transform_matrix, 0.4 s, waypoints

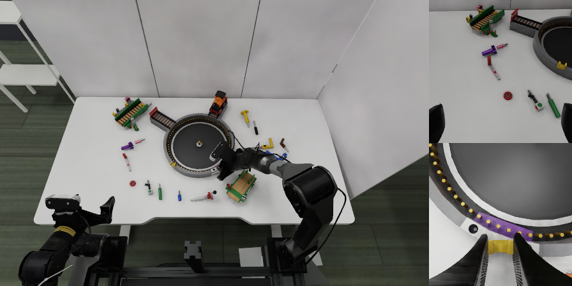R 310 -82 55, 28 42 -86, 83 -55 0, 21. L 111 298 227, 83 -6 -56, -4 -100 4, 99. Camera -106 -36 939, 51 -2 -86, 1 -100 3
right matrix: 0.480 0.832 0.278 0.310 0.719 -0.555 0.418 -0.082 0.502 -0.001 -0.865 0.055; gripper: 0.021
left matrix: 0.563 -0.042 0.825 0.111 0.010 -0.998 -0.058 0.298 0.826 0.042 -0.562 0.227; gripper: 0.099

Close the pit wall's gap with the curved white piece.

right matrix: 0.479 0.833 0.277 0.310 0.720 -0.553 0.419 -0.082 0.502 -0.001 -0.865 0.051; gripper: 0.000
left matrix: 0.563 -0.043 0.825 0.111 0.011 -0.998 -0.059 0.298 0.826 0.042 -0.562 0.227
